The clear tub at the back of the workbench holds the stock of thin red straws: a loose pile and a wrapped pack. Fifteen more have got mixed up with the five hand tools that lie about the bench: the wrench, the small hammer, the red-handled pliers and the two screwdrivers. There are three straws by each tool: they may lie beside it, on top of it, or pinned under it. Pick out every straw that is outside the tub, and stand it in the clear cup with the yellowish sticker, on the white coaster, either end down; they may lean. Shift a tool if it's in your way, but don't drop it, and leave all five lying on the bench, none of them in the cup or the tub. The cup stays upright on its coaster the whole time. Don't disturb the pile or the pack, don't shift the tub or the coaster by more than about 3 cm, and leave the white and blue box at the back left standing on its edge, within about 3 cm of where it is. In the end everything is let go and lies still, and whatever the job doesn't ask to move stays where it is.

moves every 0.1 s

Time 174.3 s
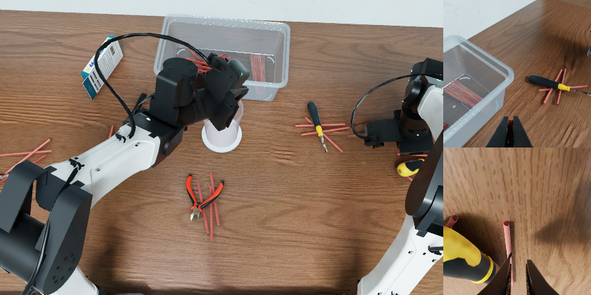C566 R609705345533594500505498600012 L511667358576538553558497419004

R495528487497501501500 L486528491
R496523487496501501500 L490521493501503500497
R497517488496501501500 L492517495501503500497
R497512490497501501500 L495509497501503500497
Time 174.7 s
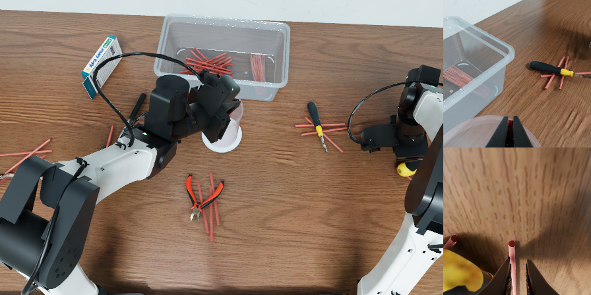C566 R609709344533594499505499600012 L508674355576538553558497419003

R497511491 L497503498501503500497
R497511491 L498499499501503500497
R498510491 L498498500502503500497
R498508493 L498498500502502500497
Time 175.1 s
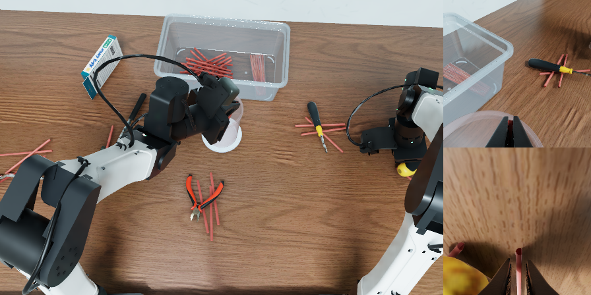C566 R608711342532595498505500600012 L508675355576538552558497418003

R499505496 L498498500
R500503498 L499499499
R500503498 L499499499
R500503498
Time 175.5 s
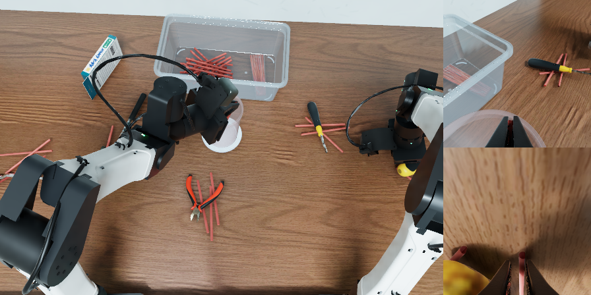C566 R608711342532595498506501600012 L508675355577538551556498417003

R500503498
R500503498
R500503498
R500503498
R500503498
R500503498
R500503498
R500503498
R500503498
R500503498
R500503498
R500503498
R500503498
R500503498
R500503498
R500503498
R500503498499500500487 L500498500500500500514
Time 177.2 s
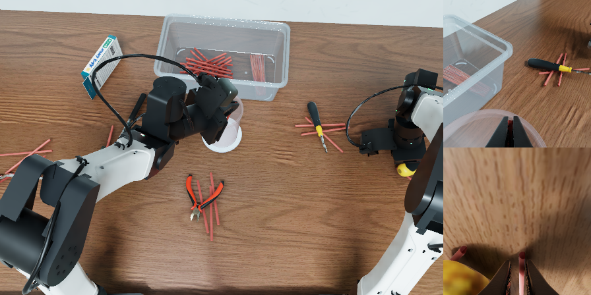C566 R608711342532595498505500600008 L507675355577538551556498417005

R500503498499500500487 L500498500500500500514
R499503496 L500486500501500500511
R499503496 L500474500503500499500
R499503496 L493465497504500499500
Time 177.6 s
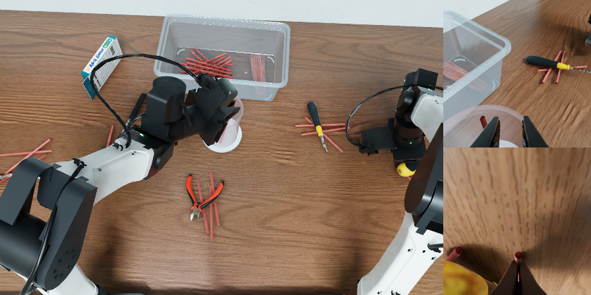C566 R608711343533595499506500600002 L507674354577539551556497417017

R500502497 L486459496504499499500
R503481510503500499498 L473466492503497500500
R506459523507500498498 L465475488502496500500
R506445524508500498498 L460493483498493502500
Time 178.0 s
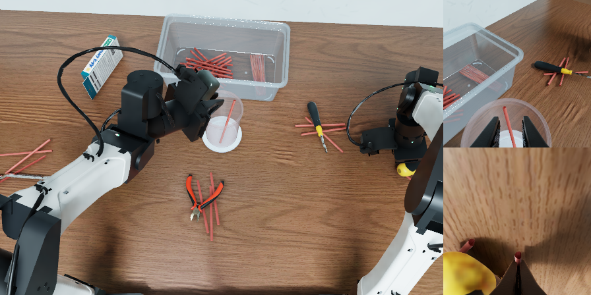C566 R608708342532595496506503600002 L497665352573539556561497421017

R506436526511500497498 L460509481494491504500
R494431520513505501498 L462517482492488505500
R485422520518510504498 L461519484492486506500
R470418525524517507498 L457521485491483507505
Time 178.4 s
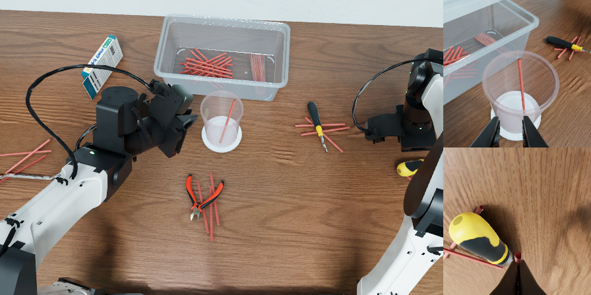C566 R606696343529596494511503599002 L484670345564548559570493429018

R459422524527522511498 L452524485490480507505
R448432522527526514498 L450518487492478507500
R444440520526528516498 L449511489494477506500
R441444520526530517498 L449506492496476506500
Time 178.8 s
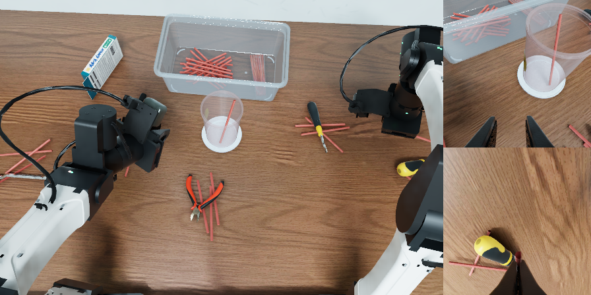C566 R590683347518598505534489594002 L468676340547557567584494446021

R439445520525531517498 L448507492497476506500
R437442520526531517498 L451513492495477506500
R437438521527532518498 L453519491494478506500
R436437521528532518498 L461522492493480505500
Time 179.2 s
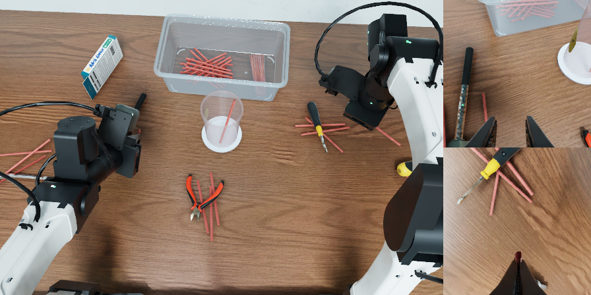C566 R570676351509598517559481578002 L454679338529562573594497465021

R436436523529533519498 L466524492492482505500
R435438522529533519498 L474521493493486504500
R436439520528533520498 L479518495494489503500
R437436520528533520498 L486514496496492502500
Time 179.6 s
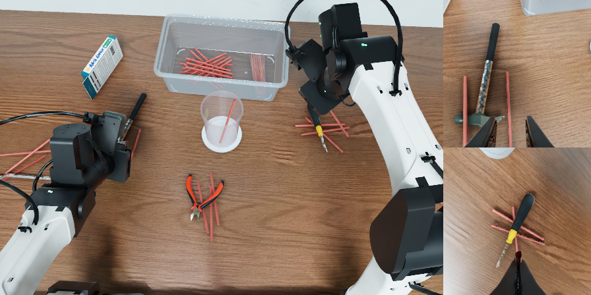C566 R547667358502593536581477554002 L447684336518567572597499477021

R439432521529534521498 L491510498497495501500
R439429523530534521498 L495507499497496501500
R440430523530535522498 L496505500498497500500
R442438522528534522498 L497505500498497500500
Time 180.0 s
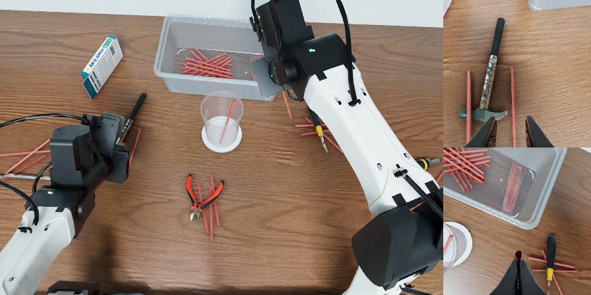C566 R523654364500581558595482525002 L445685336516567572598500479021

R445450522525534522498 L497505500498498500500
R454463520521532519498 L498504500
R460466518520530518498 L498502500
R474476513516525513498 L499519491494499500500
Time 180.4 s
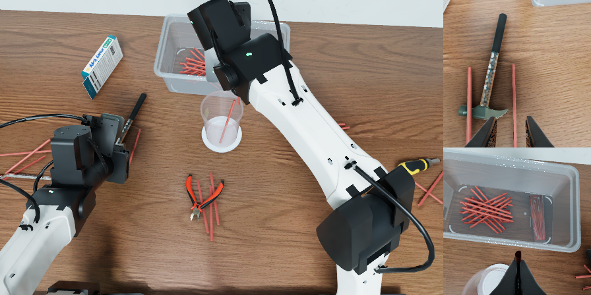C566 R504651369506572569600494498002 L445687335515569571598499480021

R484485509512520509498 L500537482488499500500
R495484507510514506498 L500534483489500500500
R501478506509510505498 L500517491494500500500
R503471505509506504498 L501502499
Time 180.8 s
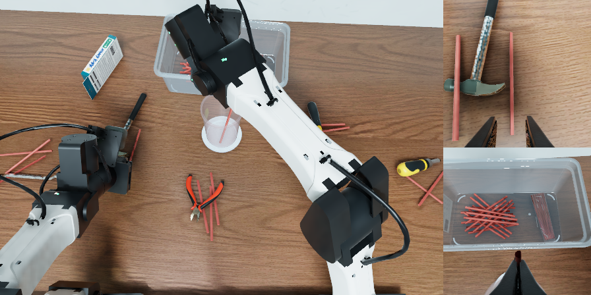C566 R501655370513571570599496486002 L445695331514576564598498481021

R503470505508504504498
R502470505508503503498
R501471505508503503498
R501476503506502503498
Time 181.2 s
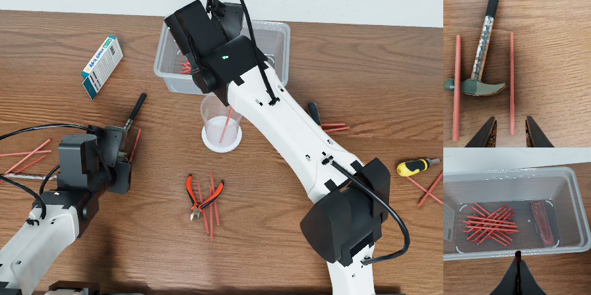C566 R502651371513568572599499483002 L444695331514576564598498481021

R501484501504501502498
R501489499
R501490499
R500491499
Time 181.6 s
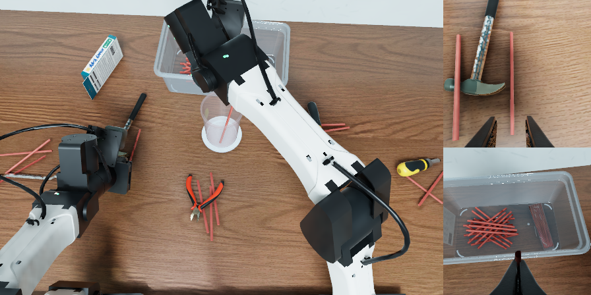C566 R502650372514567573598499482002 L444695331514576564598498481021

R500491499
R500491499
R500491499
R500493499
R500497500
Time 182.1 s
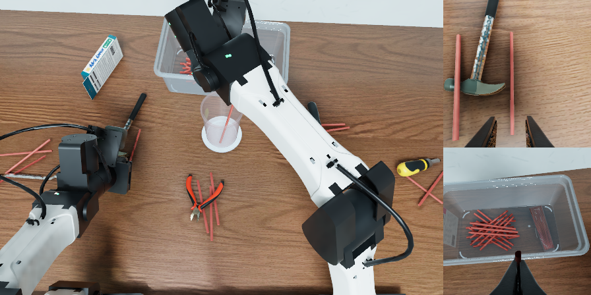C566 R502647371513566574598500482002 L444695331514576564598498481021

hold
R499502500
R499503500
R500503500
R500502500
R500502500
R500503500
R500502500
R500502500
R500506495500500500498 L499509503
R500510490501500501498 L499519505
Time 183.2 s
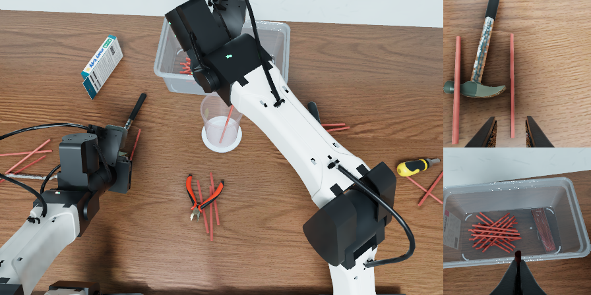C566 R502647371512565575598502483002 L445696333514575565598498481021

R500529483 L500530503
R501545479 L500538496
R502557477498501498498 L499535492
R503562477497502498498 L499529490
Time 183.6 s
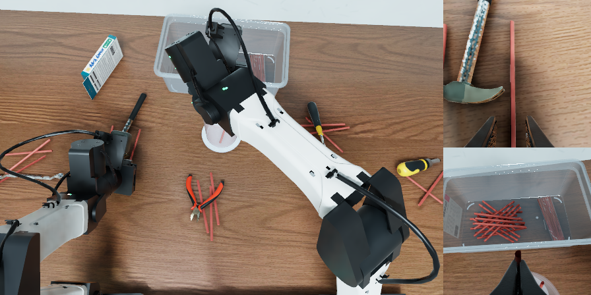C566 R499660366509563577599504485002 L445706333514575565598498481021

R504553479497503498498 L499523490
R505543481498503498498 L499521490
R506536486498503498498 L499515491
R506535489498503497498 L499509493
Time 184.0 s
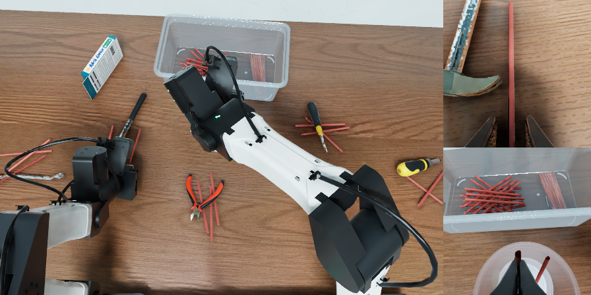C566 R499673361510565575599503485002 L445710333514574565598498481021

R506525493498503497498 L499508492
R507519494498502497498 L498508492
R506516496498502497498 L499508492
R507516496498502497498 L499508492
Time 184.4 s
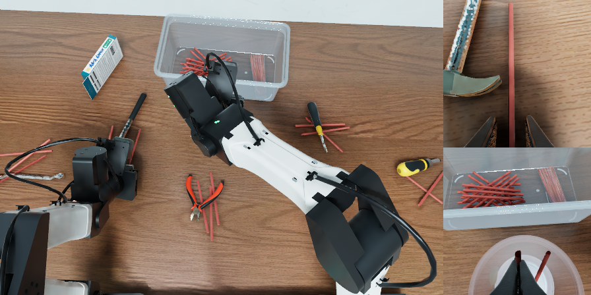C566 R499675360510565575599503484002 L445710333514574566598498481021

R506514496498502497498 L498508492
R506514496498502497498 L499508492
R505512497498502498498 L499507493497500501500
R503510498 L499507493497500501500
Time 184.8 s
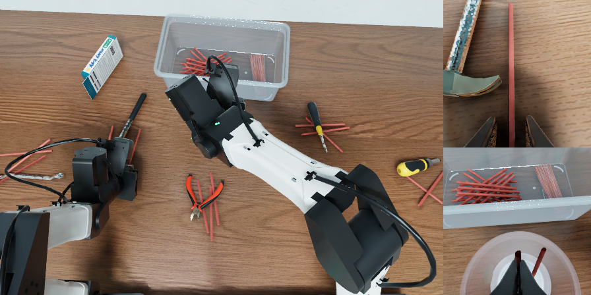C566 R500677360512565575598502483002 L445710333514574566598498481021

R502508499 L499507493497500501500
R501507499 L499507493497501500500
R501507499 L500507493497501500500
R501506499 L499507493497500500500
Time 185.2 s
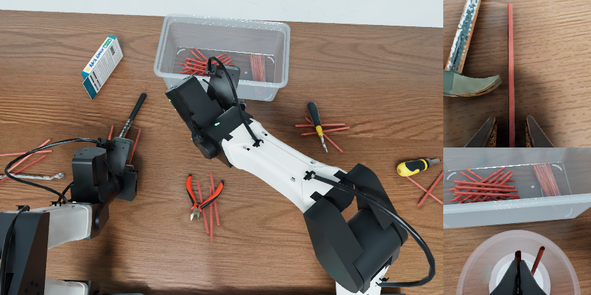C566 R500678360513565575598501482002 L445710333514574566598499481021

R500505500 L499507493497500500500
R500502500 L499507493497500500500
L499507493497500500500
L499507493497500501500
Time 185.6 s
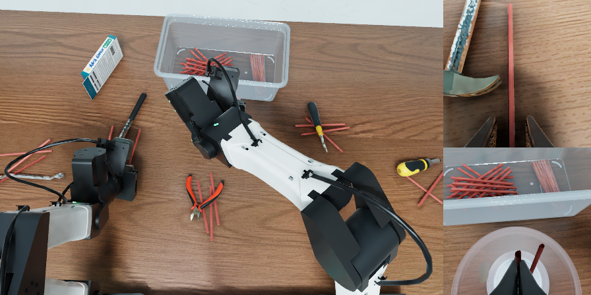C566 R500679359513566574598500482002 L445710333514574566598499481021

L499507493497500500500
R499499500500499500516 L499507493497499500478
R499499500500499500516 L499507493497499500478
R500486500501500501511 L502507493497501500495
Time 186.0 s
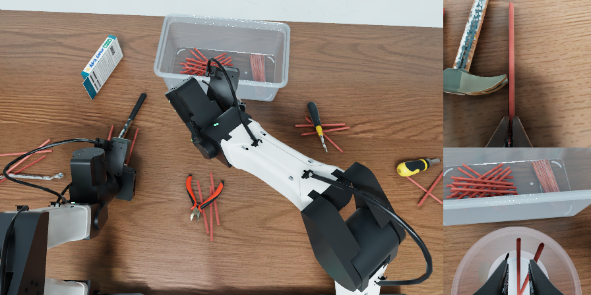C566 R501679359514566574598500482016 L443710333512573567598500482003

R500474500502499502500 L504507493496501499500
R505465499503500503500 L504507493496501499500
R510455500505500505500 L504506494497501499500
R518451498506500506500 L504482505501501499498
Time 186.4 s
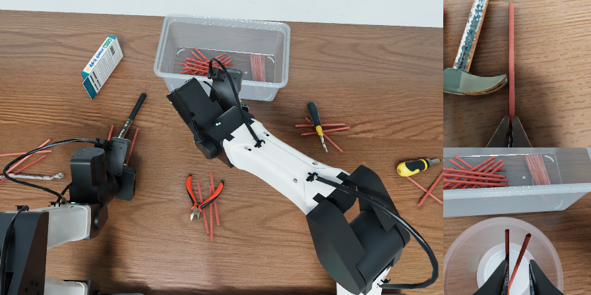C566 R503676357515568572598497482017 L443710333512574566598500482003

R524454496506500506500 L504458515505501499498
R534470492503501504500 L504444516507501499498
R538484489 L504435520510501499498
R540492487498501502500 L506420524511499497498
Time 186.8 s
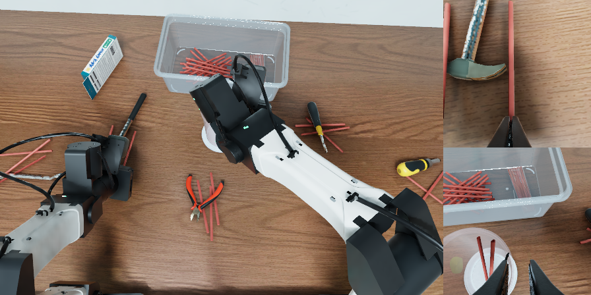C566 R514670353516567573598499479017 L443703329512579560598498483002

R541491487498501503500 L507412523508496495498
R546492486498503504500 L511413523502490490498
R551495483497504504500 L515419523497484486498
R554497481496505504500 L518432522493480483498
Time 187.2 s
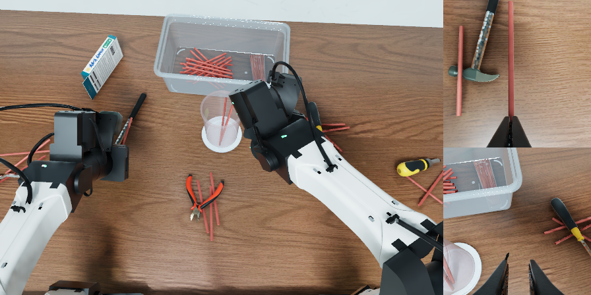C566 R530671348520570568596499472017 L446684330514586550599489492002

R556497479496505505500 L518444520491477482498
R555498479496506506500 L520453519488476482498
R555500479496506506500 L523455519488476482498
R553503479496506506505 L527453522489476482498
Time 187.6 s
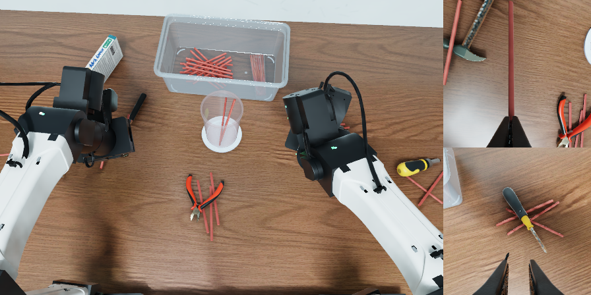C566 R551673340525575561592500461018 L450674331515594530596479520002

R553506479495505506505 L530450522490476481498
R551507479495505506500 L534450524491476480498
R550508479495504505500 L536451523491476480498
R549509479496504505500 L539455522489476479498
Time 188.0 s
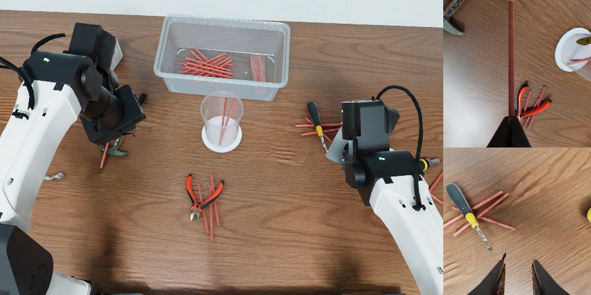C566 R571677332530580552586501450021 L458664335523596515584473547002

R549510480496503505500 L541457521489476479498
R549505483498503505500 L543460521488476479498
R549499487501502504500 L545461519488476479498
R549495490503502503500 L546463518487476479498
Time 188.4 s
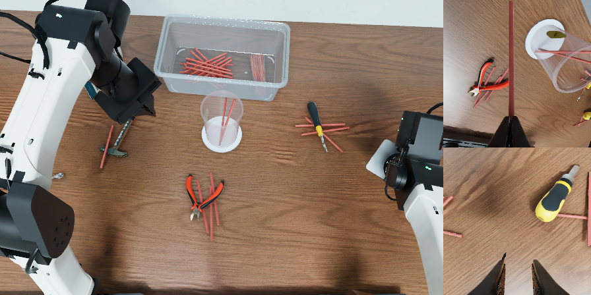C566 R590681325532584544579501439021 L469656341535594503566473570002

R550494492504502501500 L547465517486477479498
R548499493503501501500 L547467517486477479498
R546504493501501500500 L548470516485477479498
R538511495499500501500 L546472513485478480498
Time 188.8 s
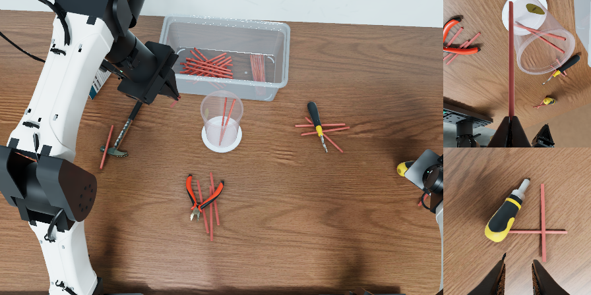C566 R608683319536584541573501432021 L480651346550587495544480588002

R532512497500500501500 L545473511485480481498
R523509500501499501500 L543475508486481482498
R517506501501498501500 L541476508486482483498
R509501503502497501500 L539478507486483483498
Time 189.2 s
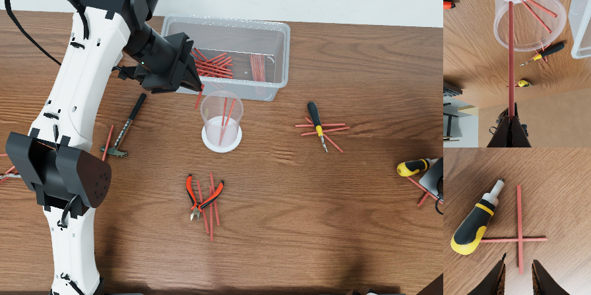C566 R616688317536586537571500430021 L491649349561578492524491597002

R505497505503497501500 L538480506487484484498
R497512499499497504500 L533480505490487485498
R490529491494498507500 L528483502490490488498
R491526492495498506500 L520486498492494491498
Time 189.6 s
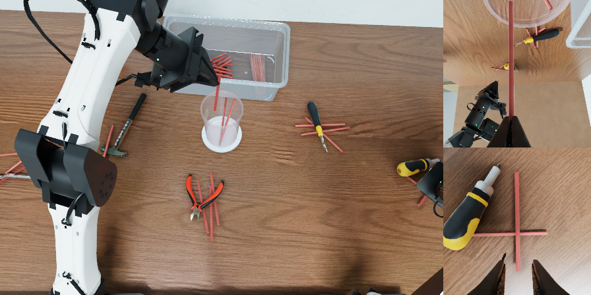C566 R615694315532589532572499430021 L498648351570571492510501599002

R494514495498498504500 L514488499496496493498
R499500502502498501500 L512486499500498494498
R500498503503498501500 L510486497501500495498
R500498503503498501500 L509484497502500496498
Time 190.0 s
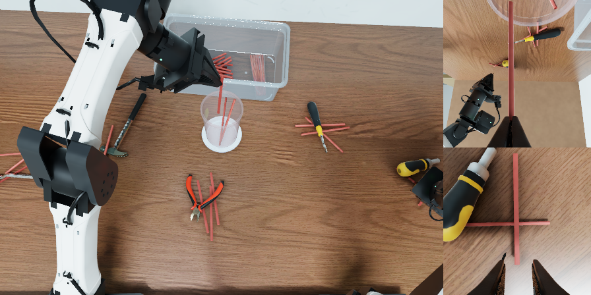C566 R614696314531590530572499431021 L499649352571570492507504600002

R500498503503498501500 L509484497503501496498
R499498502 L508485497503501496498
R499498501 L505486499503501497498
R499498501 L502487500503500498498
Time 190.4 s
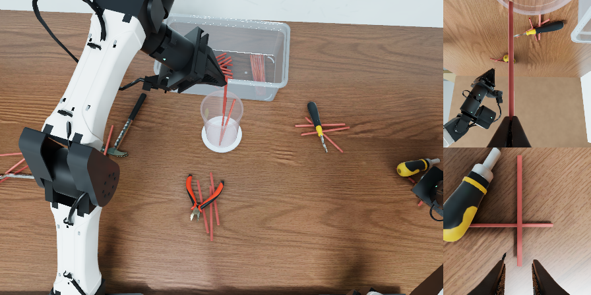C566 R613696314529590532573501432021 L501646351573568492508503600002

L501491500503500499498
R501498501 L500497498
R501498500 L499498498
R501498500 L499498498
L499498498
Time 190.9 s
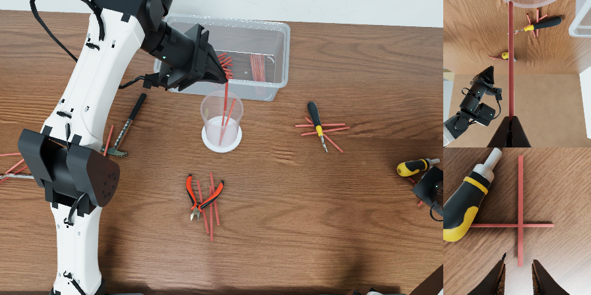C566 R613696314529590533573501432021 L501645352574567493508502600002

R501498500 L499498498
hold
L499502500
L500503500
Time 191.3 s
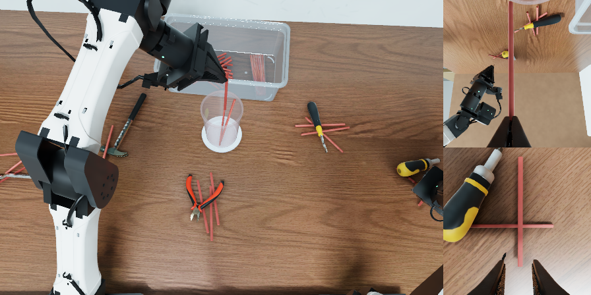C566 R614696314529590533573501432021 L501644351574567493508502600002

L500503501
L500503501
hold
L500502501
L500502501
L500502501
L500502501
R502508502 L499507499501500500498
R504517504 L498511498502500500498
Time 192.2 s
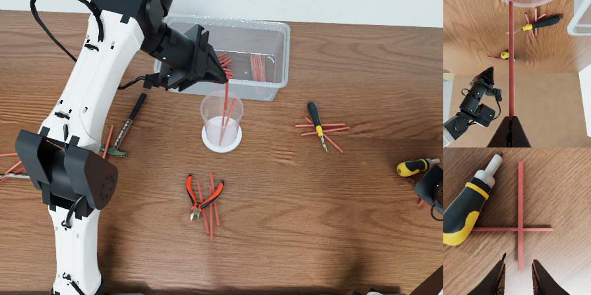C566 R615695316531588535573501432021 L502647352574567493508501600002

R502528502 L498526496
R498539497496500502500 L498535496
R495538493495500503500 L498544496
R495532492496500503500 L498548496
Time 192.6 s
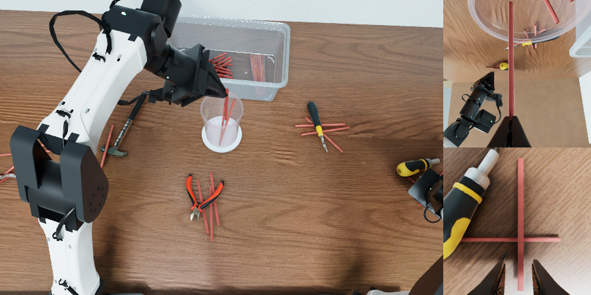C566 R615704316532588536573501432021 L502660352574567495508499600002

R495527493497500503500 L498541497
R494526493497500502500 L498532496
R494521493496500503500 L498527498499500500498
R495516494496500503500 L498527498498500501498
